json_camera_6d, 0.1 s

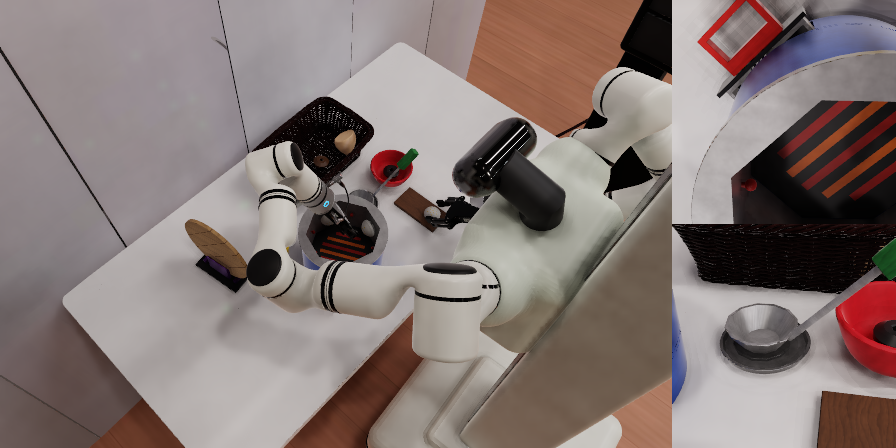R 245 -30 1389, -66 -6 75, 55 -72 43, 51. L 23 0 1227, 37 32 87, -47 -75 47, 45. Camera 1202, 0 -53 -85
{"right": {"position": [0.245, -0.030, 1.389], "rotation": [-0.511, -0.695, -0.506, 0.548, -0.716, 0.432], "gripper": 0.051}, "left": {"position": [0.023, 0.000, 1.227], "rotation": [-0.804, 0.581, 0.129, -0.466, -0.749, 0.472], "gripper": 0.045}}

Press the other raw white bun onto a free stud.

{"right": {"position": [0.240, -0.030, 1.393], "rotation": [-0.511, -0.696, -0.505, 0.546, -0.716, 0.436], "gripper": 0.052}, "left": {"position": [0.023, 0.000, 1.227], "rotation": [-0.804, 0.581, 0.129, -0.466, -0.749, 0.472], "gripper": 0.045}}
